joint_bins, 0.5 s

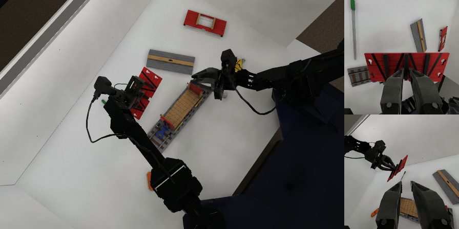R joints 42 -16 57 35 -28 0, 319 -65 275, 85 44 -29, 28 -84 -45, 18. L joints -14 24 -8 -31 68 -7, 450 77 212, 1 -49 -87, 4 -87 49, 8. Camera 177 251 1280, 13 -17 -98, -80 -60 0

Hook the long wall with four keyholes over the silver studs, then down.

134 137 105 182 134 117 63 123 121 133 89 122 138 0
